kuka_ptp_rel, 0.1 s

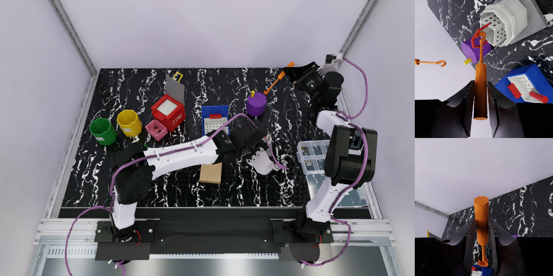R joints -9 104 64 40 -29 48, 531 -280 241, 94 34 0, 23 -64 -73, 16. L joints -64 110 91 -26 -13 85, 296 -133 174, 50 -53 -69, -38 58 -72, 16. Camera -176 11 952, 51 1 -86, 0 -100 -1

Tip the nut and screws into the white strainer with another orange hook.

R: GRIP(0.0)
L: GRIP(0.0)
